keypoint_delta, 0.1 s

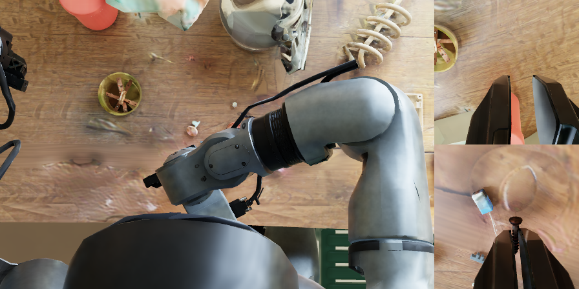R -36 679 -9, 0 100 1, -91 1 -41, 3. L -249 563 115, 0 100 -1, -93 0 36, 14. Camera 705, -1 100 4, 100 1 0

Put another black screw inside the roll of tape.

R521475506495501493502500502 L500500500496500501504500498
